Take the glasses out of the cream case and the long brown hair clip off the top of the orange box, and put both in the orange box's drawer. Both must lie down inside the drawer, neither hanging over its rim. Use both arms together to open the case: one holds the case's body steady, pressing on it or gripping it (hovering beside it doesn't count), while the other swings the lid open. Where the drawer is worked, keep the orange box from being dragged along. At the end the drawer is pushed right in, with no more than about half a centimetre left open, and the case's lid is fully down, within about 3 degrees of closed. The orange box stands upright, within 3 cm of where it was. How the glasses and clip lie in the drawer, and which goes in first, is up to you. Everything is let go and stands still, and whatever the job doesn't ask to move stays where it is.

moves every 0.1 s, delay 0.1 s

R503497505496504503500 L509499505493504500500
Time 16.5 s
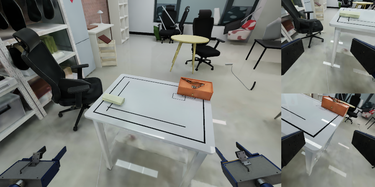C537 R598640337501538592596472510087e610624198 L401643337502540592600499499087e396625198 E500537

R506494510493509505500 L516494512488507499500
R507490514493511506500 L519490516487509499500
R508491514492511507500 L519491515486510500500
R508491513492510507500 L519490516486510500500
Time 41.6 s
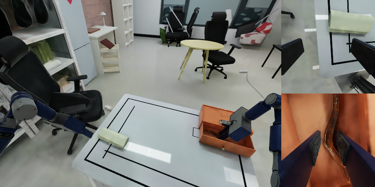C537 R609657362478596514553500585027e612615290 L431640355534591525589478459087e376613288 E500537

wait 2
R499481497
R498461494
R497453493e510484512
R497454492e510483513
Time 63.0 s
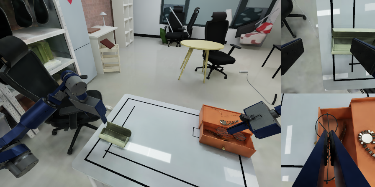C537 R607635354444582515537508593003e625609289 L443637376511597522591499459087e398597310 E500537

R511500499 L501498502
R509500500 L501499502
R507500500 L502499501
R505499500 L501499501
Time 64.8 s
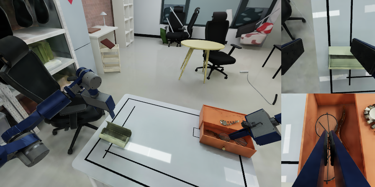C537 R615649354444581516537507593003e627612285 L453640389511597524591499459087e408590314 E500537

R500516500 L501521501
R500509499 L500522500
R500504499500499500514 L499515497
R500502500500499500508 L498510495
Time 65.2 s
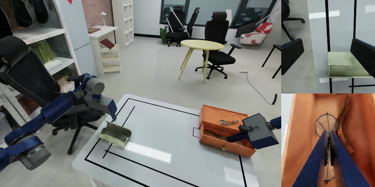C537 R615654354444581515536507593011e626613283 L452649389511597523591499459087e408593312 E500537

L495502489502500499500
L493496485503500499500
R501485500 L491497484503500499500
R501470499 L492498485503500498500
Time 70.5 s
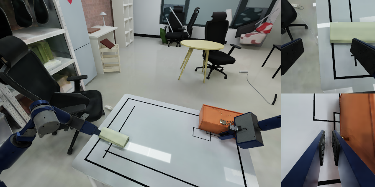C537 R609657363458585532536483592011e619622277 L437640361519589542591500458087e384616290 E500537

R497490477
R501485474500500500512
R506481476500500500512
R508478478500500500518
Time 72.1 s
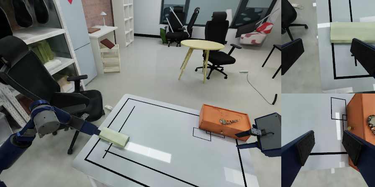C537 R615639344459585533536482592050e626621271 L437640361519589542591500458087e384616290 E500537

hold
hold
hold
hold
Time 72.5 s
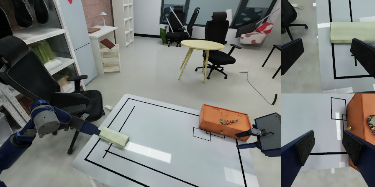C537 R615639344459585533536482592050e626621271 L437640361519589542591500458087e384616290 E500537

hold
hold
hold
hold
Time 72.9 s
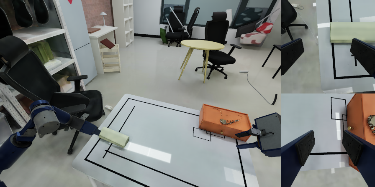C537 R615639344459585533536482592050e626621271 L437640361519589542591500458087e384616290 E500537

done
